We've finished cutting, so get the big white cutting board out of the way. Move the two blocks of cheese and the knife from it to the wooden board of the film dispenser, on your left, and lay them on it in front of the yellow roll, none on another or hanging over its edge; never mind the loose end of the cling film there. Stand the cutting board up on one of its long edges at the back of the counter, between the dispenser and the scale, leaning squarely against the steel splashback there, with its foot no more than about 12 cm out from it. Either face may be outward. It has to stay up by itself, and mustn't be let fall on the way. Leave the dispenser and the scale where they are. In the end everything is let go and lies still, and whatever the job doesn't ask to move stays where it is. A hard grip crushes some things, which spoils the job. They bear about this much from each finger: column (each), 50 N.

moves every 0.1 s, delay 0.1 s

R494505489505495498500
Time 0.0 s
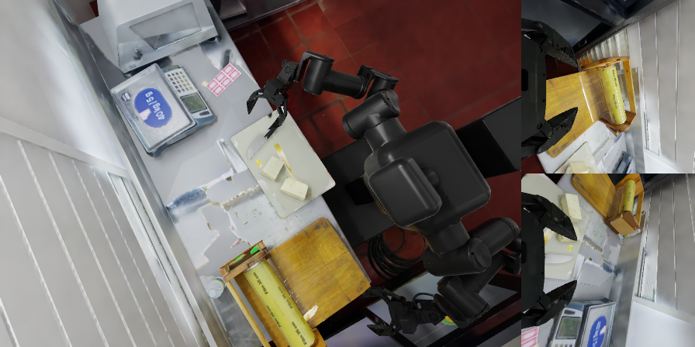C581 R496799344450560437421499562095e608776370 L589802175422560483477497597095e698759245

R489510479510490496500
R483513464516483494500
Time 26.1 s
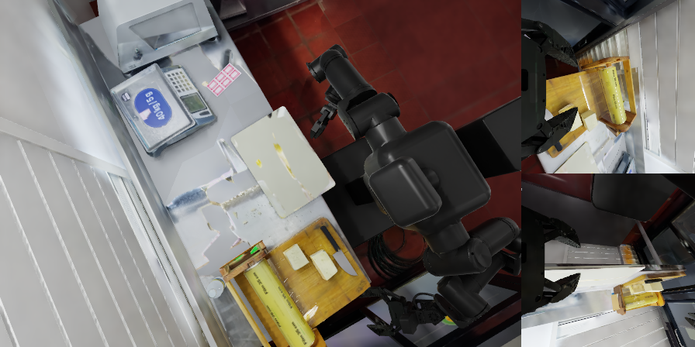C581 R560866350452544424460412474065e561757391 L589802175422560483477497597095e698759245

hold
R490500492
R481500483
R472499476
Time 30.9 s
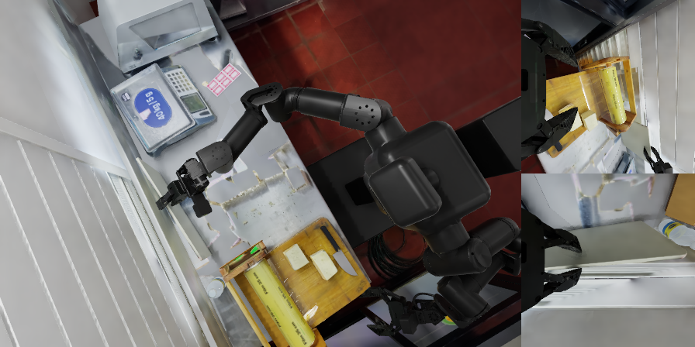C581 R413797265442573463436432465043e515750346 L589802175422560483477497597095e698759245

R478498486500503506507
R482502488499501504512
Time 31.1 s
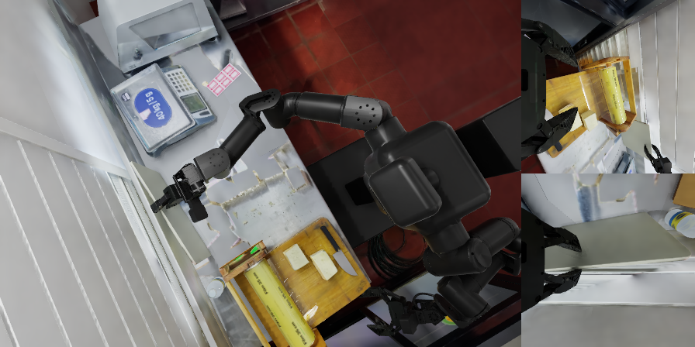C581 R407797261437570465439428467048e513750340 L589802175422560483477497597095e698759245

R485506489499500503510
R485507492499500502514
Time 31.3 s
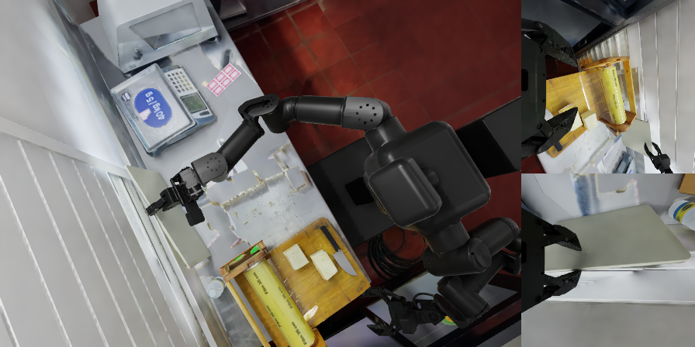C581 R404797260436568465440427468053e513750337 L589802175422560483477497597095e698759245

R486507492500500501510
R486505493500501501512
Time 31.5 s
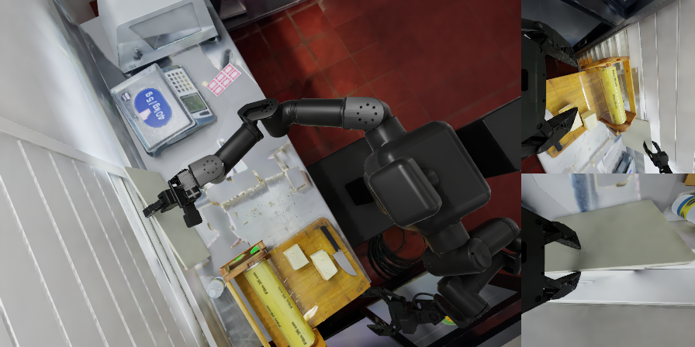C581 R401800258435567464441426468062e512749332 L589802175422560483477497597095e698759245

R488505492500500501508
R489506493500500500510
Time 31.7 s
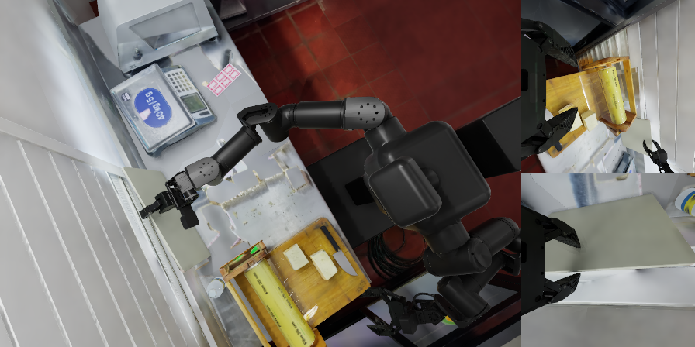C581 R398801256435567464441426468068e512748328 L589802175422560483477497597095e698759245

R488505494500500500508
R493501495500500500505
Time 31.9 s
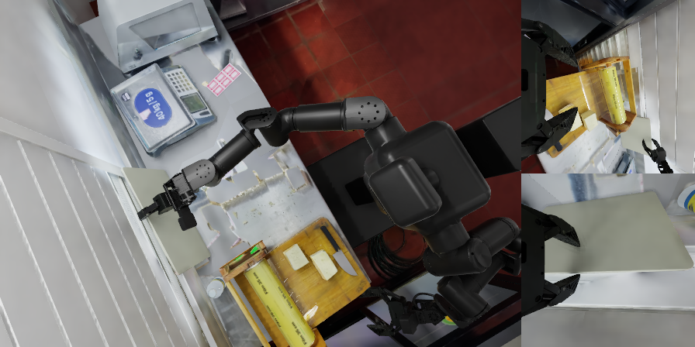C581 R396803255435567464441426468074e512747324 L589802175422560483477497597095e698759245

R498499498
hold
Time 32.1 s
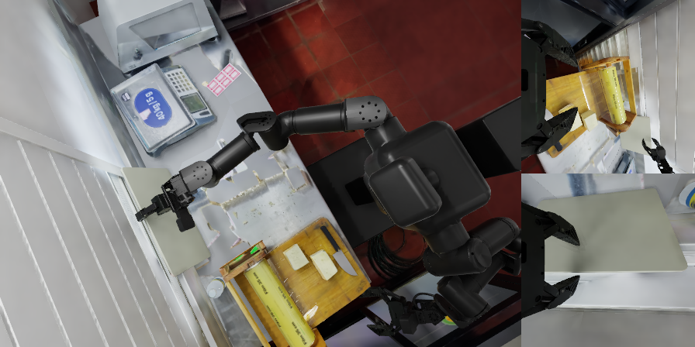C581 R395802255435567464441426468075e511746322 L589802175422560483477497597095e698759245

hold
hold
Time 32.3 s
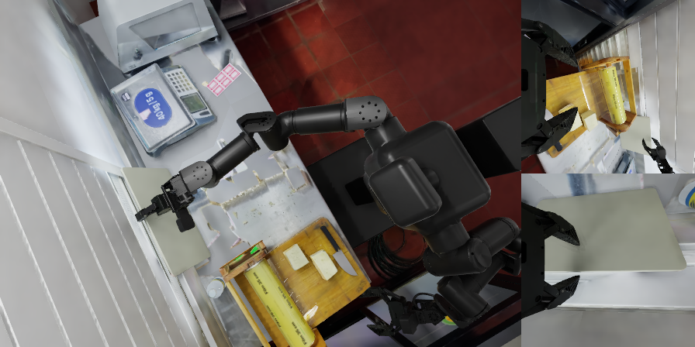C581 R395802255435567464441426468075e511746322 L589802175422560483477497597095e698759245

R503496502500500500513
R507492504500500500513
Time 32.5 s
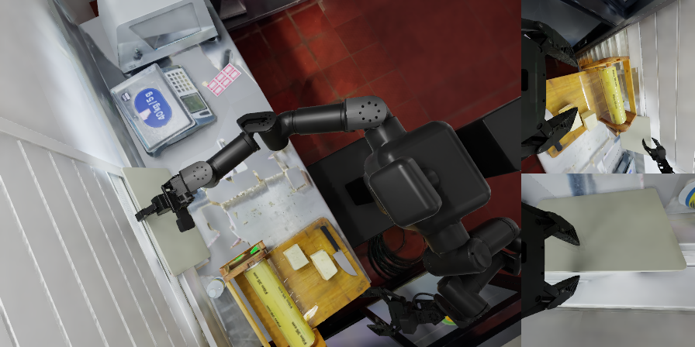C581 R396802254435567464441426468078e511746323 L589802175422560483477497597095e698759245

R514486509500500501516
R519481513500500501511
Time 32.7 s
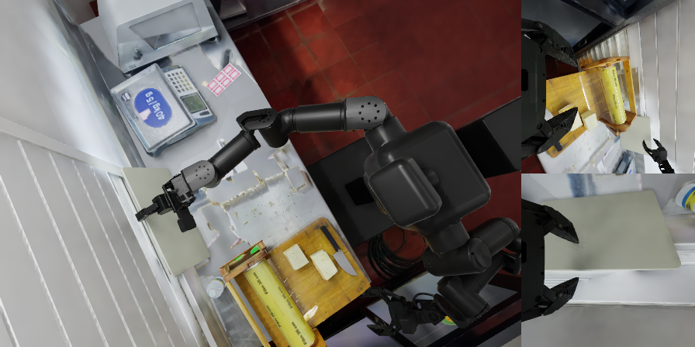C581 R398799255435567464441425469088e512748328 L589802175422560483477497597095e698759245

R528481517500499500506
R534482522
